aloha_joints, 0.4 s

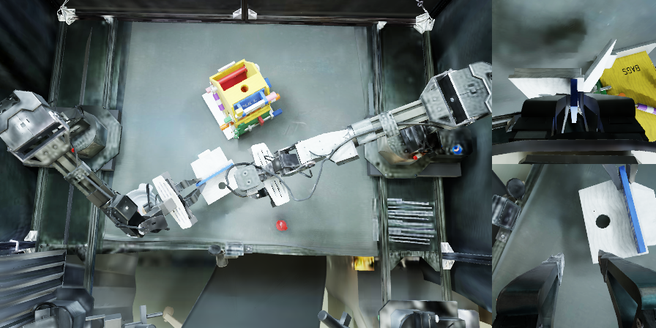R joints 18 1 20 5 30 -8, -156 -19 176, -24 56 -79, 92 40 0, 30. L joints -48 14 27 56 69 75, -139 108 117, 57 -54 -62, 80 52 29, 7. Camera -267 -11 1064, 19 0 -98, 2 -100 1
[-0.834, 0.249, 0.463, 0.984, 1.211, 1.302, 0.11, 0.306, 0.012, 0.349, 0.087, 0.532, -0.146, 0.49]

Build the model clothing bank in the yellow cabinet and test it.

[-0.796, 0.243, 0.404, 1.142, 0.946, 1.177, 0.00, 0.315, -0.004, 0.350, 0.086, 0.531, -0.145, 0.49]
